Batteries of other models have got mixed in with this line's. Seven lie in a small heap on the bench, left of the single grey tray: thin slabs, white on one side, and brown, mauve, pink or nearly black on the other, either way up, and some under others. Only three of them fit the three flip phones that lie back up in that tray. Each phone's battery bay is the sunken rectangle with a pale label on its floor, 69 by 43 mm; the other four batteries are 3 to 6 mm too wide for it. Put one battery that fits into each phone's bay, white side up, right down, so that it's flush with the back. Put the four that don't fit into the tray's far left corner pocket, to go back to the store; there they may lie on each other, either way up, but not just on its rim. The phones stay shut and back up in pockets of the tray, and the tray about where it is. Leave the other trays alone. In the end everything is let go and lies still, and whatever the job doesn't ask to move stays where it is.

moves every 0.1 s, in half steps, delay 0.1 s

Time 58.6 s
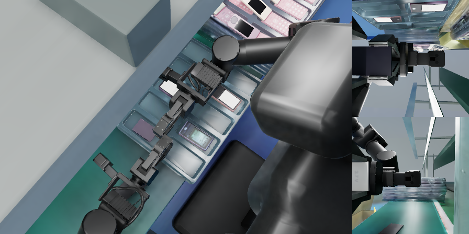C572 R488695299439499420500600500041e597674355 L496695297559498581498400499057e470644189

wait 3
L494500492
L487500482
R510508503512500493500 L475502466
R520516503523500488500 L465504456
R535522507536502481500 L461516457485502514508
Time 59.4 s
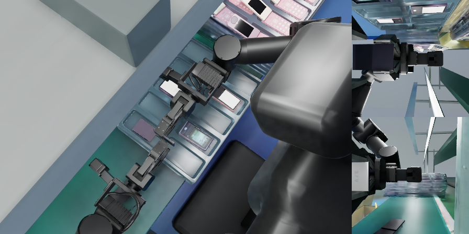C572 R489697299440506420503600505041e599673355 L493695293559498581498400499057e470641187

R545528507544504475500 L460526463470504527508
R552528506548504474500 L456528468463506535514
R551530505550504473500 L456530468461506539510
R551532505550504473500 L455530469460506540515
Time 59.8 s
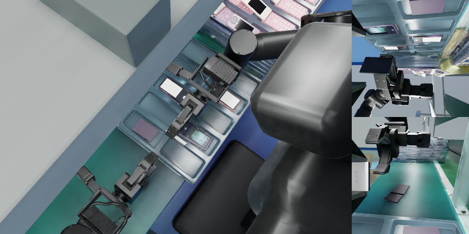C572 R498704301442543430522590537041e608670358 L485702284559527576518404521069e469634183

R553532501547502473500 L456530471460506540510
R554534499547502473500e514508485 L456530471460506540513
R551536502550502473500e506516475 L459532471459506538509
R549538499547504473500 L459536471459506538506e498506507
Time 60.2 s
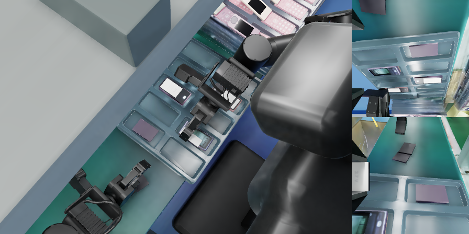C572 R509712304454576455541564566041e612670358 L477710277549565558544424547084e468629182

R548540497547504473500 L460538473460506540500e497516512
R548542494547502473500 L466544475460506537500
R547540493545502474500 L470548473459508535500
R537530493534502479500 L466546475459508535500
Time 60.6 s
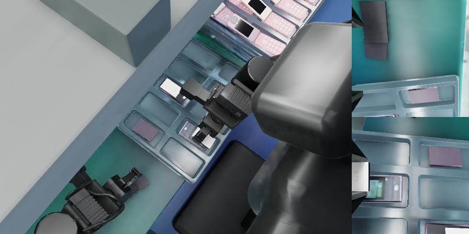C572 R520722306471595488553526581041e609673352 L467719270527591532564459564087e467631185

R528524491525502484500 L466546475459506535500
R512514496514500492500e456478555 L477538482469506528500
R503504510509496498500 L486530488477504520500
R498498507 L491516494490502510500
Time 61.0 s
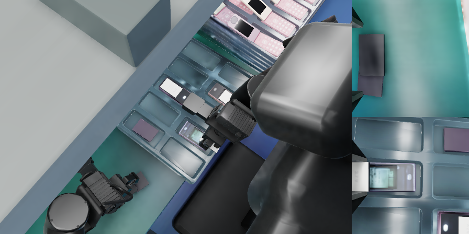C572 R524726304480598502555509583041e603673355 L460728264505600505573493568087e465636191

R500500503 L500506503
hold
hold
hold
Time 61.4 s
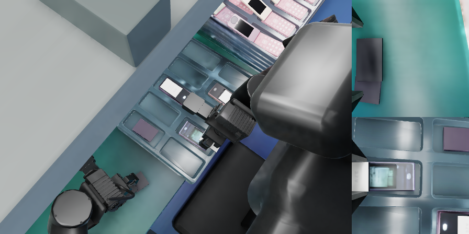C572 R524726305480598503555509583041e603673355 L460729264503600503573496568087e465637192

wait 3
R489502506
R478504511501498502500
R468506514
R465506513
R468506511e470492517
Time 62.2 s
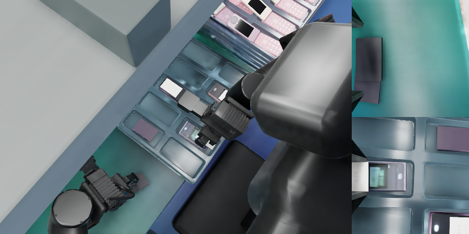C572 R520727307480598503554508584041e600673356 L460729264503600503573496568087e464637193

R476506508e473490520
R486508508
R492508506
R498510501
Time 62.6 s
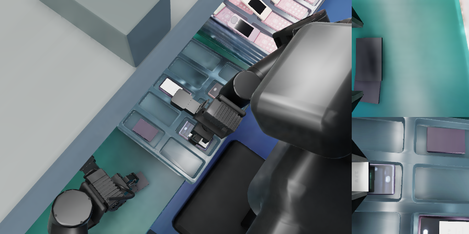C572 R516728309480598503554508583041e596672358 L460729264503600503573496568087e464637193

R499510498
R500510497e492492513
R500508497e489490516
R501506502
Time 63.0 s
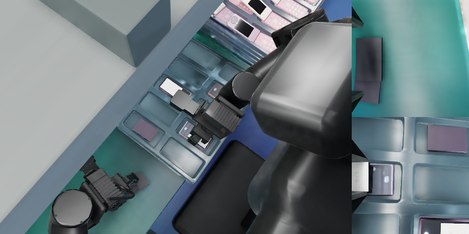C572 R516730308480598503555509583041e595671359 L460729264503600503573496568087e464637193

R501506502
R501506502
R501506502
R501504502e494490515
